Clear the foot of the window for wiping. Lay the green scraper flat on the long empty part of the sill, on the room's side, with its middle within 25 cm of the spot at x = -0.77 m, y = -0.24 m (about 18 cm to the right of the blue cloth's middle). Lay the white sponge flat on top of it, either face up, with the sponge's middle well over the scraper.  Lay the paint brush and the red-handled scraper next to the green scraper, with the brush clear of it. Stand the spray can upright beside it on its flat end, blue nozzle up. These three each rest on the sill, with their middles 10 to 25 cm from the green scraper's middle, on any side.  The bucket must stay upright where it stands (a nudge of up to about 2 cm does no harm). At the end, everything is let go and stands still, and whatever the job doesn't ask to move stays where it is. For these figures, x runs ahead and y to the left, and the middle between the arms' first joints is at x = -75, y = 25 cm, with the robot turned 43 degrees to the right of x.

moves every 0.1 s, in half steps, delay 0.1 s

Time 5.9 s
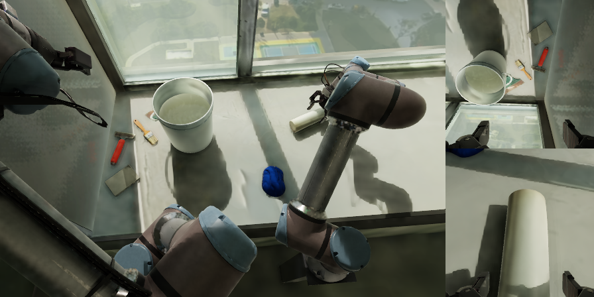C561 R604776444456587475451500587079 L409615363496588548400501490088

R500500498500500500460
R500500498500500500470
R500500498500500500473
R500500498500500500473
R500500498500500500473
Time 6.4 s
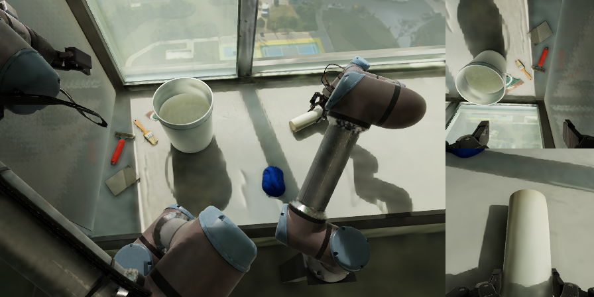C561 R604776444456586475451500587062 L409615363496588548400501490088

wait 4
R500492498
R500484498
R500478498
R502472499
R503472503
R503478503
R503484503
R503488505
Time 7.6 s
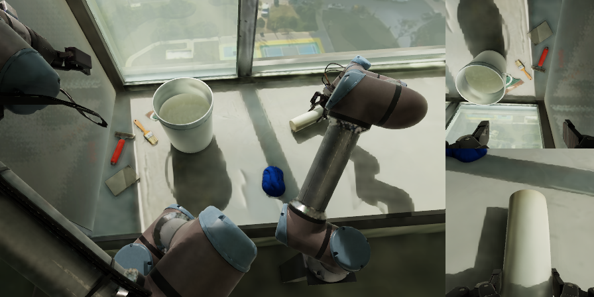C561 R604774443456586475451500587061 L409615363496588548400501490088

R503490505
R503490505
R503492505
R501492502
R501496502
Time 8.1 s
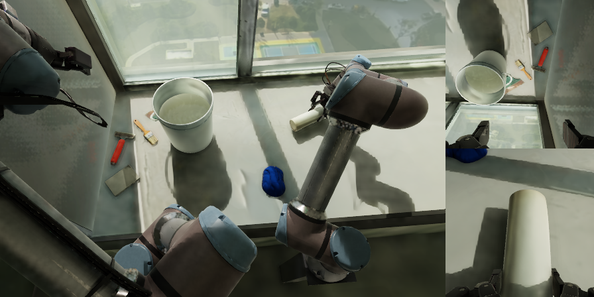C561 R605772443456586475451500587061 L409615363496588548400501490088

hold
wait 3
R504494493503500495490
R507486487504502491490
R513478480507502487490
R516472475508504483490
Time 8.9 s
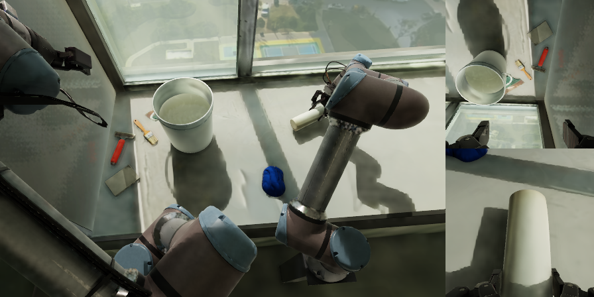C561 R605771443458588477451500587061 L409615363496588548400501490088

R519470472509504482490
R522470468511504480490
R523472466511504480490
R525474465511504480490
R525476465511504478490
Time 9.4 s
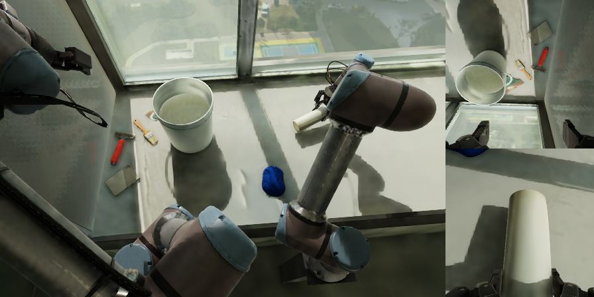C561 R608766439467593482453500588061 L409615363496588548400501490088

R525476465511504478490
R525476463511504478490
R525476463511504478490
R525478463511504478490
R525478463512504476490
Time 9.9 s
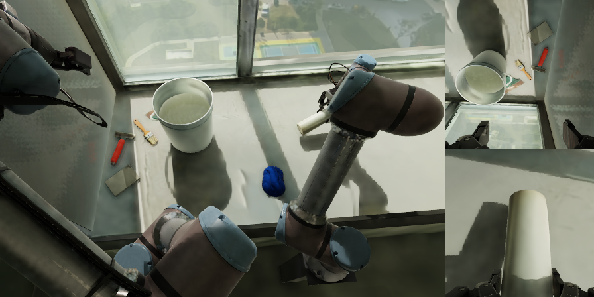C561 R612762433477597488455500589061 L409615363496588548400501490088

R527478463512504476490
R527478463512506476490
R527478463510506476490
R527478463510506476490
R525478463510504476490
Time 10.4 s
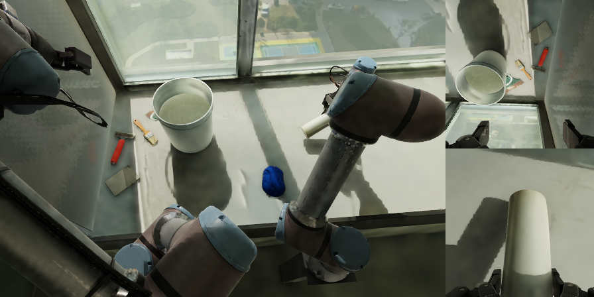C561 R616759428489599495457500590061 L409615363496588548400501490088

R525480463510504476490
R525480463512504476490
R526480461512504476490
R526480461512504476490
R526480461510504476490
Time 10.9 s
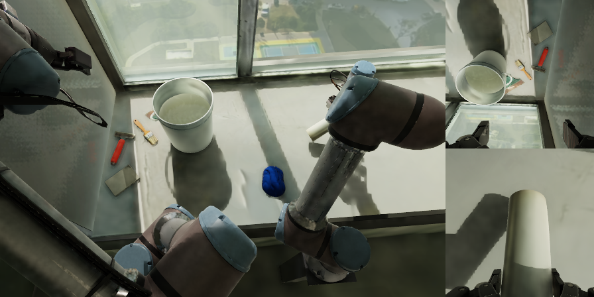C561 R620756423502600501459500591061 L409615363496588548400501490088

R528482461510504476490
R528482461510506476490
R528482461510506476490
R526484461510506474490
R526484461510504474490
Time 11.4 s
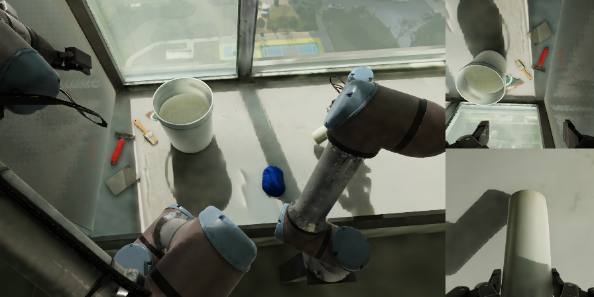C561 R625753417515599506461500592061 L409615363496588548400501490088

R526484461510504474490
R526484459510504474490
R528484460510504474490
R528486460510504474490
R528486460510504474490
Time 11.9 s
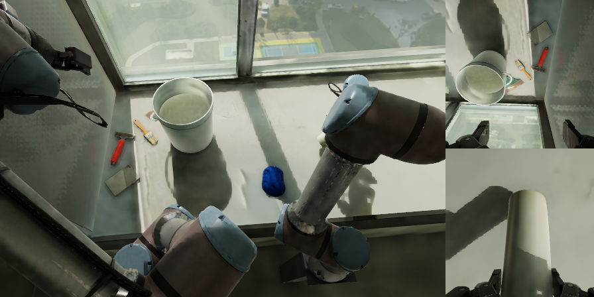C561 R629750412529595511463500593061 L409615363496588548400501490088

R528488460510504474490
R526488459510506474490
R526490459510506474490
R526490459509506473490
R529490458509504471490
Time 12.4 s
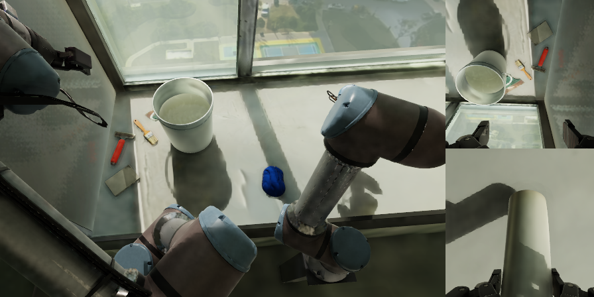C561 R633748406542590515466500594061 L409615363496588548400501490088

R529490458509504471490
R529492458509504471490
R527496457509504473490
R527498457509504473490
R527498457509506473490
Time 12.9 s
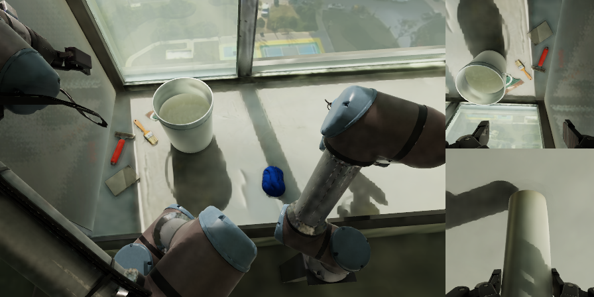C561 R638746400555581519468500595061 L409615363496588548400501490088

R527500455509506473490
R529500456507506471490
R529502456507504471490
R529502456507504471490
R527502455507504471490
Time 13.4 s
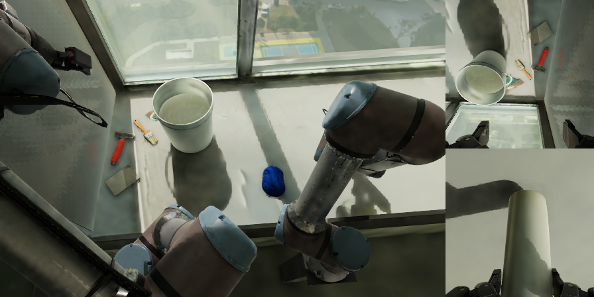C561 R642746395566573520471500596061 L409615363496588548400501490088

R527502455507504471490
R527504455507506473490
R527506455507506473490
R527508455507506473490
R527508455507506473490
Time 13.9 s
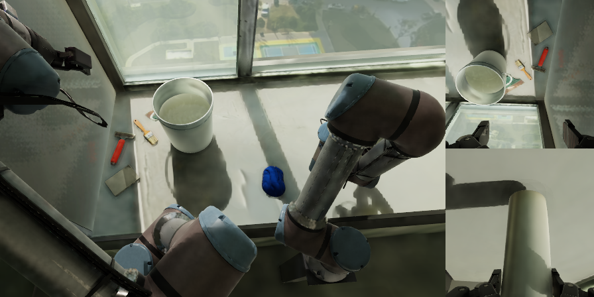C561 R646746389576561522473500596061 L409615363496588548400501490088

R523516462506504477490
R518522467505504481490
R511526478503502486490
R508526485502502492490
R504522491
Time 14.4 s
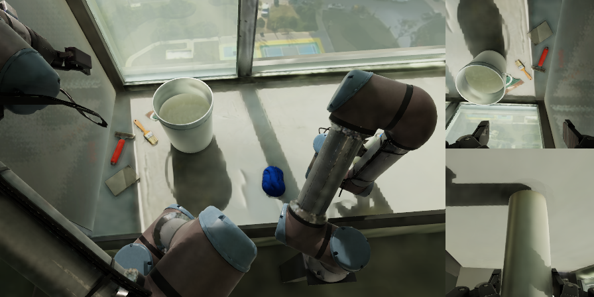C561 R649748384583551522475499597061 L409615363496588548400501490088

R503514495
R501510496
R501506496
R500504498498500500526
R500504498498500500526
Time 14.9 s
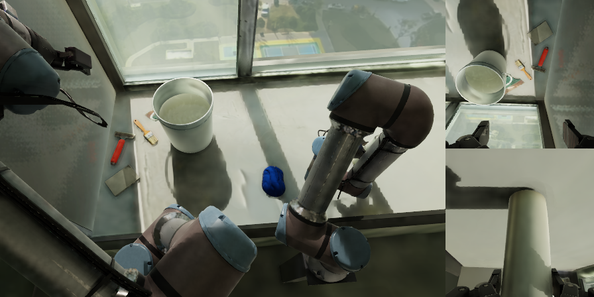C561 R650750383584550522475499597061 L409615363496588548400501490088

R500504498498500500526
R500502498498500500526
R500502500500500500525
R498502500500500500511
hold
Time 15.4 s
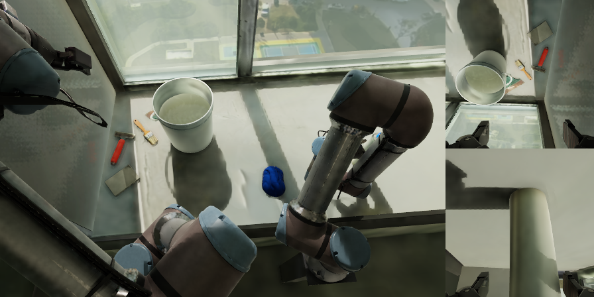C561 R650750383584550521475500597087 L409615363496588548400501490088

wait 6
R492494498
R483488496
R473482491
R467476490
R465476490
R465478492
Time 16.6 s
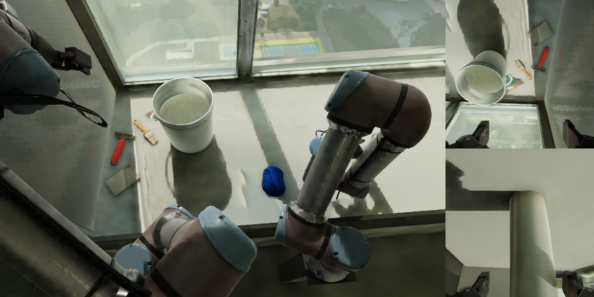C561 R646748382584550521475500597087 L409615363496588548400501490088

R469480492
R471480493
R475482494
R477484492
R481486493
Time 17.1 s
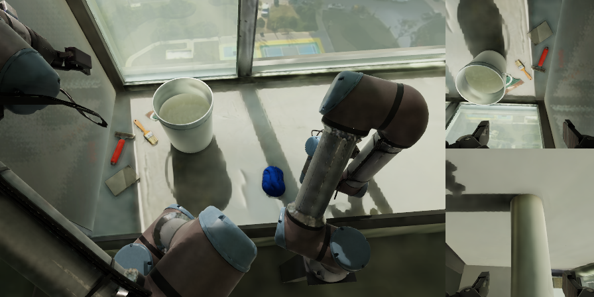C561 R642746381584550521475500597087 L409615363496588548400501490088

R475484492
R471480493
R475482494
R479486495
R484490496
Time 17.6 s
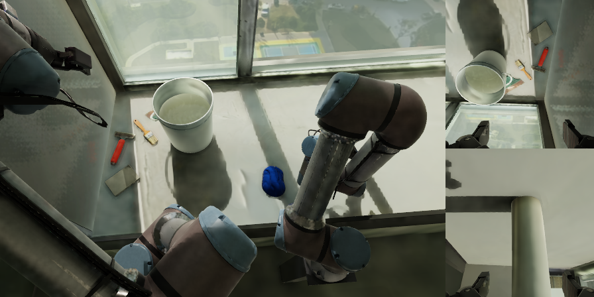C561 R638743380584550521475500597087 L409615363496588548400501490088

R488492497
R490492498
R492494498
R492494498
R495494497
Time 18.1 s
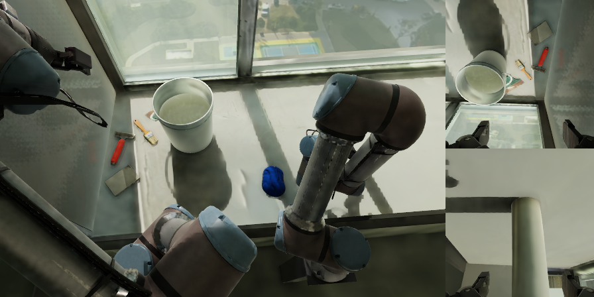C561 R637742380584550521475500597087 L409615363496588548400501490088

R495494497
R495494497
R494494499
R496496499
hold
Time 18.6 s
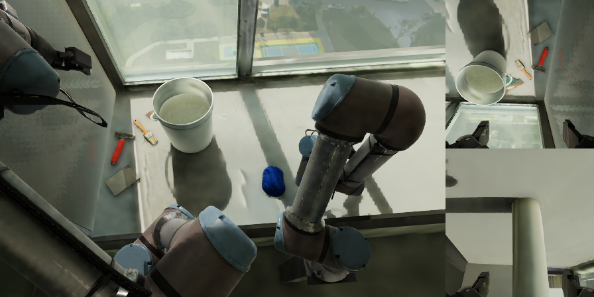C561 R636742379584550521475500597087 L409615363496588548400501490088

hold
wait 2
R495488513501496502500
R477460546509488506500
R450420589520476511500
R420374625529466517500
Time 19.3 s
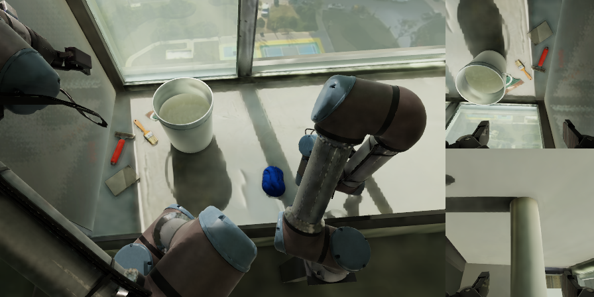C561 R634739382583551525473498596087 L409615363496588548400501490088

R396340641534458521500
R386326633536456521500
R397348603529462517500
R426390568520474513500
R453432540513484507500
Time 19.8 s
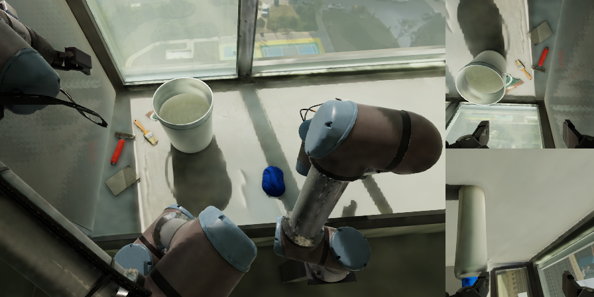C561 R619717401570552548455479587087 L409615363496588548400501490088

R474464521507492504500
R487482511
R494492507
R497496503
hold
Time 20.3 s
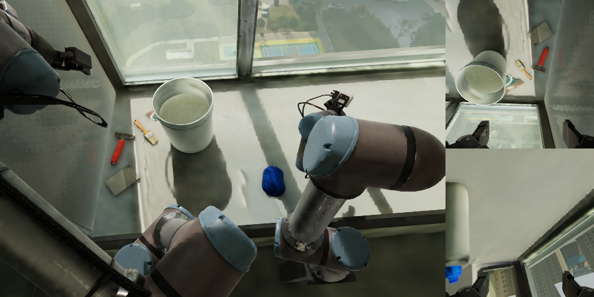C561 R616712403568552552453476585087 L409615363496588548400501490088

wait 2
R509502504496500499500
R529504515490498498500
R562506532479494495500
R604510546467490492500
R647514556455486491500
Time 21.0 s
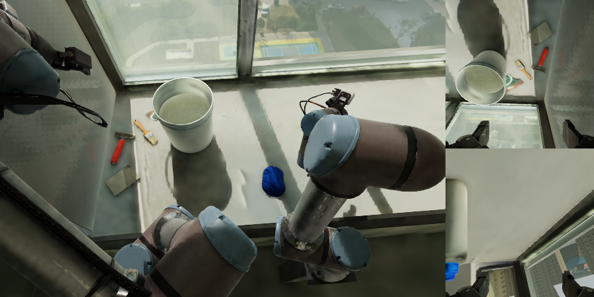C561 R620712406568553551451481585087 L409615363496588548400501490088

R687514560447482491500
R719512555442478492500
R743508542440474494500
R753504526441472496500
R749500509445472497500
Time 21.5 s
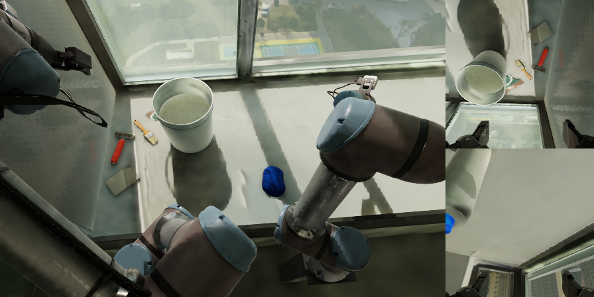C561 R647713414566562543443504582087 L409615363496588548400501490088

R730498494453474499500
R697498484461478501500
R649498480473482502500
R598500485481488502500
R557502487489494502500
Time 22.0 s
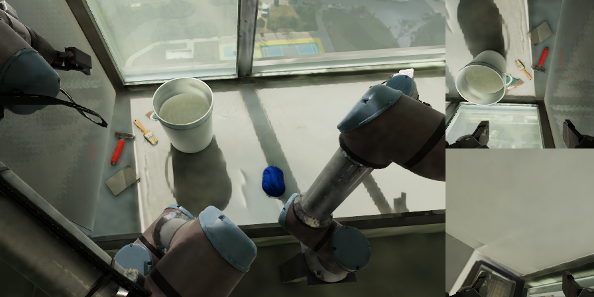C561 R680713414561571535433523570087 L409615363496588548400501490088

R531504493494496501500
R514504495
R507504498
R505504497
R502504499
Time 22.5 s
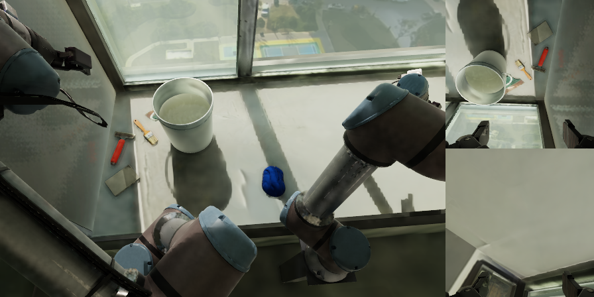C561 R684712413560572534432524569087 L409615363496588548400501490088

R500504498
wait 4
L494516509495498497500
L482556533482496489500
L469620567461492482500
L465690603439486479500
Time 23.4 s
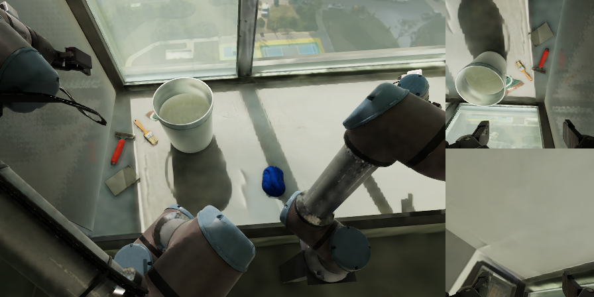C561 R684713413560572534431525569087 L408618365498590545401503489088

L476756632420484483500
L488716610433486488500
L511744616427488497500
L533752609428490507500
L533700584442494509500
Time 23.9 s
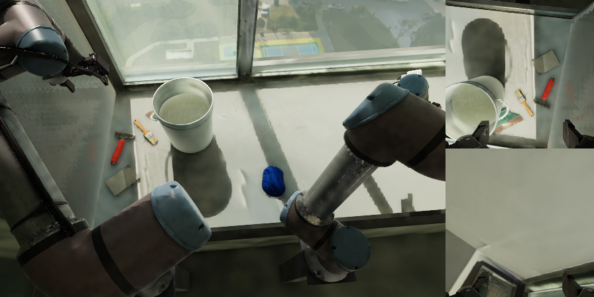C561 R684713413560572534431525569087 L405648381504599513402506481088

L544694574447496514500
L540654555460498513500
L530608538470498511500
L521570524482500508500
L511538513491500504500
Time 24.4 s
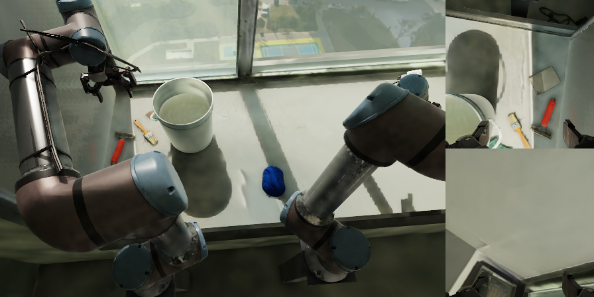C561 R684713413560572534431525569087 L410676392498599486403495478088

L505520505
L501510502
L502506500
hold
hold
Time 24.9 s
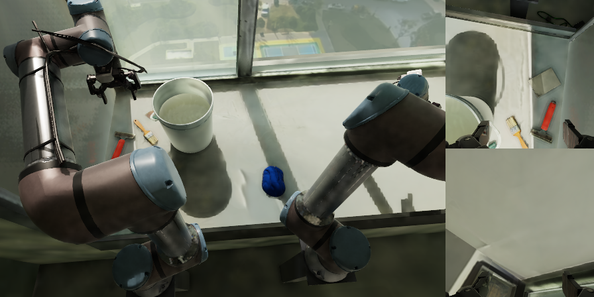C561 R684713413560572534431525569087 L411678392497599485403493478088

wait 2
L495510511500498500500
L483542537498492501500
L467592576497482503500
L451654618495472505500
L437720649495462505500
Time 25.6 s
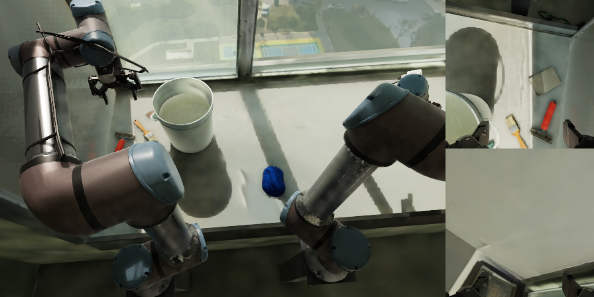C561 R684713413560572534431525568087 L409686398497599483404493474088

L449688626495468505500
L445734633495462505500
L461676593497472505500
L457726601495466505500
L460768599494462507500
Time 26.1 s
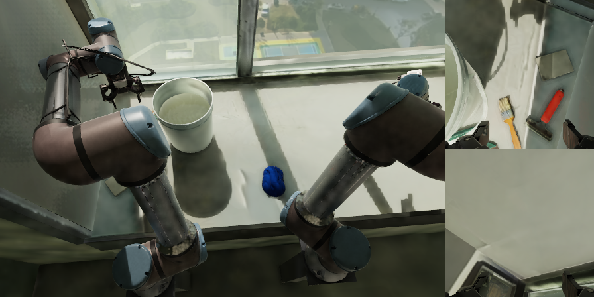C561 R684713413560572534431525568087 L401717417498598480410489458088

L467724578495468505500
L470752571494464507500
L476754558494466507500
L484698541497474505500
L486688532497476505500
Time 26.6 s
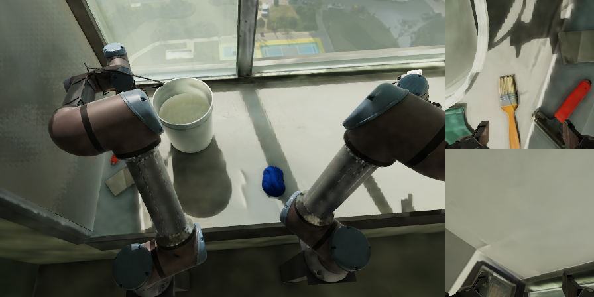C561 R684713413560572534431525568087 L396750428498597477419485444088

L491644520497482503500
L495600513499486504500
L496562507500492502500
L499534504
L499516504
